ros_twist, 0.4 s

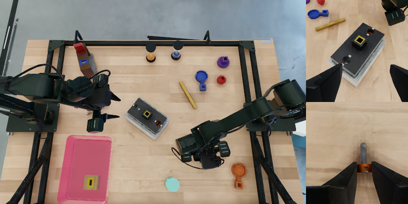R -179 -212 7, -43 -13 -89, -12 99 -8, 16. L -18 120 224, -2 -72 -70, -100 3 0, 55. Camera -226 -8 932, 31 0 -95, 0 -100 -1

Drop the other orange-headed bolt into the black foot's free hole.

right_twist: {linear: {x: -0.001, y: -0.002, z: 0.051}, angular: {x: 0.00, y: 0.00, z: 0.00}}
right_gripper: {position: 0.000}
left_twist: {linear: {x: 0.000, y: 0.000, z: 0.000}, angular: {x: 0.00, y: 0.00, z: 0.00}}
left_gripper: {position: 0.055}
